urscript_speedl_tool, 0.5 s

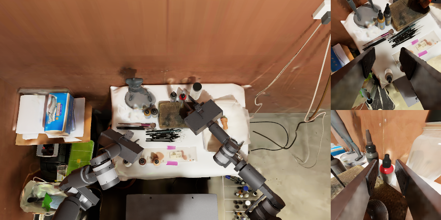R 105 1237 412, -58 27 77, 80 -1 60, 28. L -139 1144 211, 22 90 38, 86 0 -51, 43. Camera 1322, 0 96 28, 100 0 0

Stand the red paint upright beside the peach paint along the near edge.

speedl(in_tool([0.012, 0.001, 0.039, 0.00, 0.00, 0.01]), a=5) # right
rq_move(223) # right
speedl(in_tool([0.000, 0.000, 0.000, 0.00, 0.00, 0.00]), a=5) # left
rq_move(129) # left
